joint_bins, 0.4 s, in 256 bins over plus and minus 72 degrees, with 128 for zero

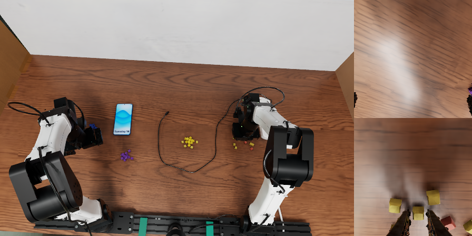R joints -2 115 73 -49 -1 -4, 351 -259 14, -1 -1 -100, 4 -100 0, 13. L joints 23 93 62 -60 1 0, 250 355 87, -1 -1 -100, 39 -92 0, 94. Camera -13 16 884, 46 0 -89, 5 -100 2

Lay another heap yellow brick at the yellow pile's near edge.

128 127 128 129 128 128 3 128 128 128 128 128 128 254
